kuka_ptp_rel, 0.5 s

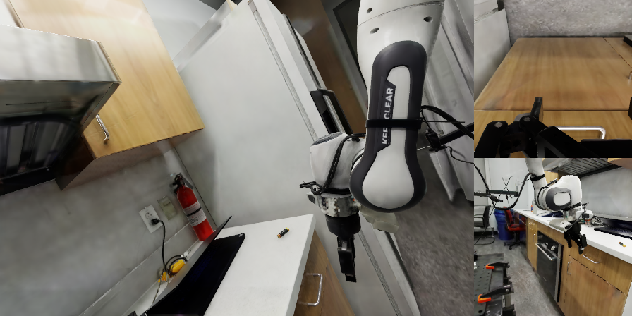R joints -8 18 8 -138 -5 169 -2, 546 3 -39, 20 2 -98, -10 100 0, 84. Camera 361 455 378, 63 -77 -8, -72 -54 -44

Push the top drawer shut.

END
